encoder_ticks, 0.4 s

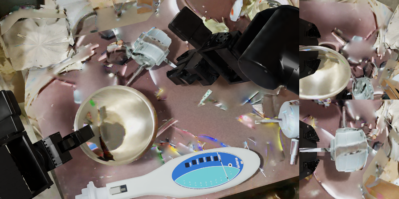R joints -40 -29 56 -74 -43 47 4, 526 -133 30, 40 31 -86, 61 -79 0, 8. L joints -6 22 -6 -101 85 67 39, 412 118 101, 36 -42 -83, 3 -89 46, 10. Camera 162 46 941, 32 -10 -94, -30 -96 0
1593,1714,2688,1208,1562,2579,2094,8,1983,2298,1976,900,3013,2806,2487,10

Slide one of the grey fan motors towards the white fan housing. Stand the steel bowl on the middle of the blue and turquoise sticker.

1560,1661,2760,1223,1629,2505,2239,0,2094,2277,2007,752,3077,2806,2602,0
